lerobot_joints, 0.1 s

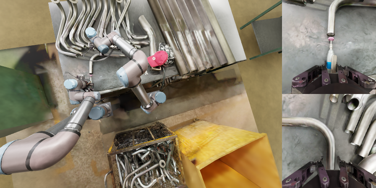R joints 117 -45 68 -113 -90 129, 621 163 44, 0 0 -100, 98 -20 0, 52. L joints 79 -104 154 -150 -90 181, 312 374 33, 17 -4 -99, -19 -98 1, 32. Camera 37 -23 992, 5 -12 -99, -24 -97 11
{"right_j1.pos": 116.8, "right_j2.pos": -44.8, "right_j3.pos": 67.6, "right_j4.pos": -113.2, "right_j5.pos": -89.7, "right_j6.pos": 129.3, "right_grip.pos": 59, "left_j1.pos": 78.7, "left_j2.pos": -104.4, "left_j3.pos": 154.1, "left_j4.pos": -149.9, "left_j5.pos": -90.3, "left_j6.pos": 180.5, "left_grip.pos": 37}

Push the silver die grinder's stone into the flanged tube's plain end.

{"right_j1.pos": 116.8, "right_j2.pos": -44.5, "right_j3.pos": 68.1, "right_j4.pos": -113.9, "right_j5.pos": -89.7, "right_j6.pos": 129.2, "right_grip.pos": 60, "left_j1.pos": 78.6, "left_j2.pos": -103.5, "left_j3.pos": 153.8, "left_j4.pos": -150.6, "left_j5.pos": -90.2, "left_j6.pos": 179.9, "left_grip.pos": 0}
